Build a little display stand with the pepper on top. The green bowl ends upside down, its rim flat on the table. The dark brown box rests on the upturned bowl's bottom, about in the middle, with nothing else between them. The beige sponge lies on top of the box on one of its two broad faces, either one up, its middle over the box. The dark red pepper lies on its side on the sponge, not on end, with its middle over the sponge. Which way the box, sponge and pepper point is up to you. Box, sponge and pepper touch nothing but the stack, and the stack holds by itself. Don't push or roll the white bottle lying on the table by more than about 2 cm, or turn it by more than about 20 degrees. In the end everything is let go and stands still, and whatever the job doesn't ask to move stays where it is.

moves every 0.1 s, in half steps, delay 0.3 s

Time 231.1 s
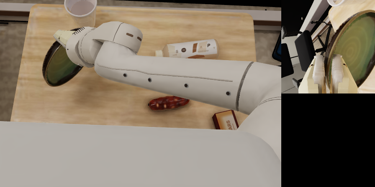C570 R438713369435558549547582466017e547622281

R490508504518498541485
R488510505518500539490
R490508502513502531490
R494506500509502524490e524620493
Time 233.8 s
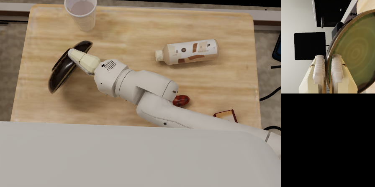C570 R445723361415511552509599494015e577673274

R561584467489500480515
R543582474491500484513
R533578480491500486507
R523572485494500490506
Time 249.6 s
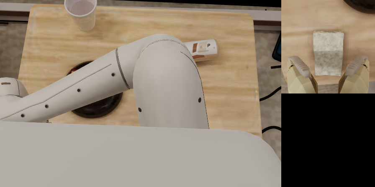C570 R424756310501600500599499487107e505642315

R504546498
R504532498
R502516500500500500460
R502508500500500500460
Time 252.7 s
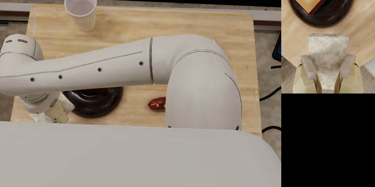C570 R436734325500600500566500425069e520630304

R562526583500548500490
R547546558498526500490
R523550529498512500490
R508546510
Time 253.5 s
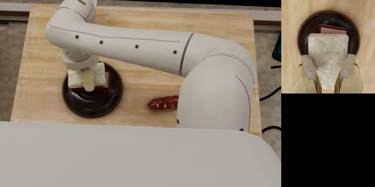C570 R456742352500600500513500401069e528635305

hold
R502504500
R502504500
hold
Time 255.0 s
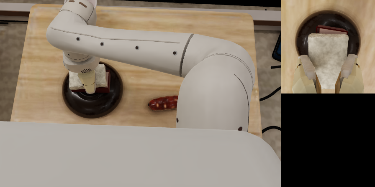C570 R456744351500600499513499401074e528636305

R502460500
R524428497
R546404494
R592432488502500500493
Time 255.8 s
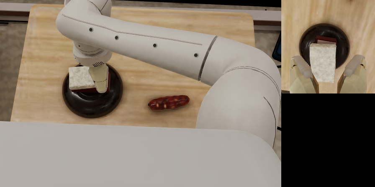C570 R469730349501600499514499401095e537628294

R643518471
R629548474
R615576475
R571594481500500500500
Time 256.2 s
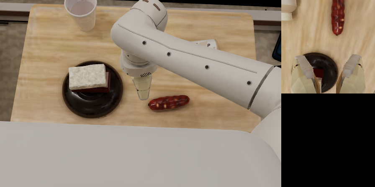C570 R498732343500600499515499401085e553625279

R534596488
R508570494
R504544496
R500518500
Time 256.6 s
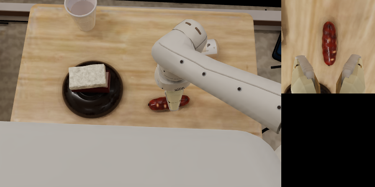C570 R517748340501600501514501401084e562629272

R498506498
hold
hold
R498512500
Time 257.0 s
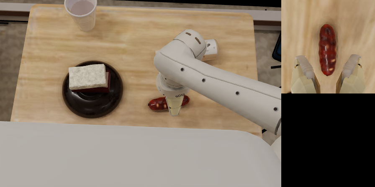C570 R518756339500600500514500401084e563634275

R498524500
R498544498
R498556500
R498546498
R498530498
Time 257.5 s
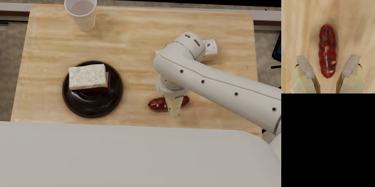C570 R518758339500600500514500401084e563635276

R500514500498500500460
R500504498498500500460
R500500500500500500460
R498498500500498500460
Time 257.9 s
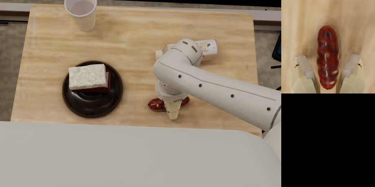C570 R518767339500600500514500401077e564640280

R498498502500498500460
R498498502500500500460
R500498500500500500460
R500486500
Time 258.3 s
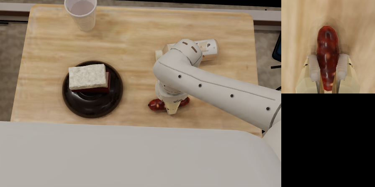C570 R518768339501600500514499401043e563640280

R500474500
R500444502
R500422502
R500430506
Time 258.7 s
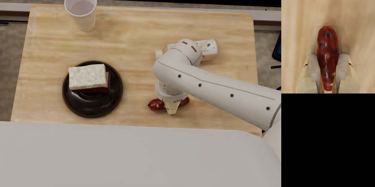C570 R517766339501600499514499401043e563639280

R500448506
R500472504
R500486504
R500494502
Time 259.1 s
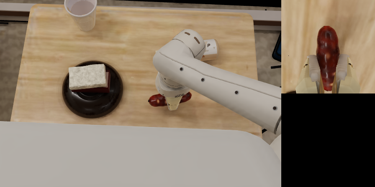C570 R517755338501600499514499401043e563633275

R498494502
R498496502
R498496502
R498496502
R498496502
R500496502
R500496500
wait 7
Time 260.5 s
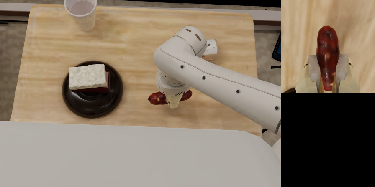C570 R517752339501600500514499401043e562631274

R500476500
R500454500
R488414507
R478386509
R439398521
R405424526
R375462528
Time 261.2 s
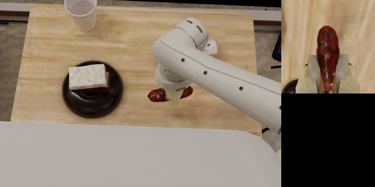C570 R516740338501600498514498401043e560627271

R365486530
R361498528
R361500528
R361506528
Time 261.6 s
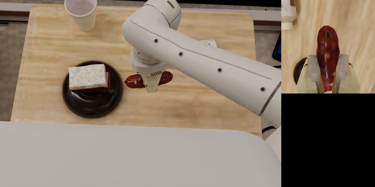C570 R497727343501600499513499401043e552622276

R361510526
R389528521
R417546516
R458552508e462516536
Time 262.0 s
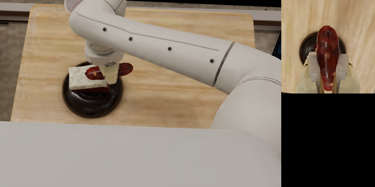C570 R470726349500600500513500401043e538626292

R484548503e481510519
R500532500
R500520500
R500510500
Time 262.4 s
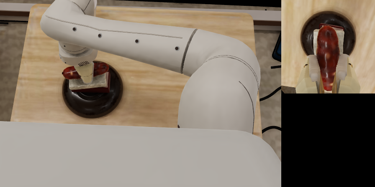C570 R456734352500600500514500401043e528630302

R500506500
R500506500
R500506502
R500506502
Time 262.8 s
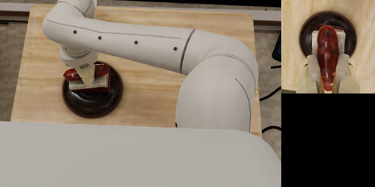C570 R456737351500600499514499401043e527631303

R500504502
R500504500
R500504500
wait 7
R498500500500500500531
R500498500500500500531
R500498500500500500526
R500498502500500500507
R502480502
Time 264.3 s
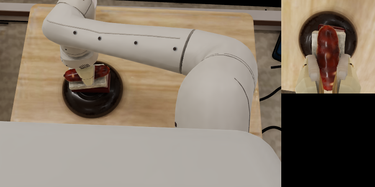C570 R456737351501600499514499401057e527631303

R502462502
R515424517502500500524
R525396529502500502524
R540404542502502502516
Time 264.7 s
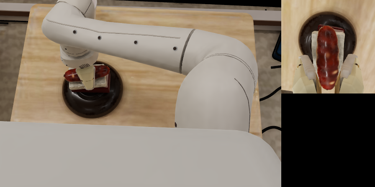C570 R456737351501600499514499401073e527631303

R550426548500502500505
R540454536e497474486
R525472525e493474488
R511484514
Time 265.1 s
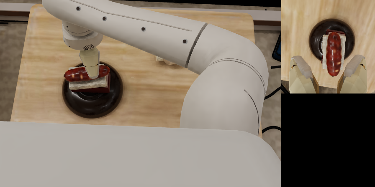C570 R462719357501600499515499401098e529625298

R502492506
R498496500
R498496500
hold
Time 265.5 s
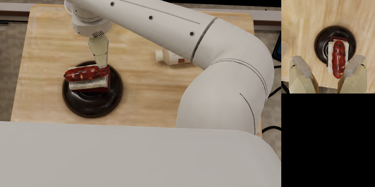C570 R467714362501600499514499401099e528622297

hold
hold
hold
hold
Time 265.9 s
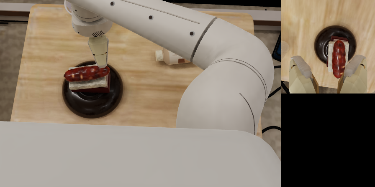C570 R467714362501600499514499401099e528622297

hold
hold
hold
hold
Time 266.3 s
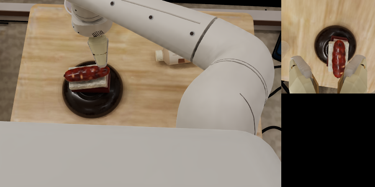C570 R467714362501600499514499401099e528622297

hold
hold
hold
hold
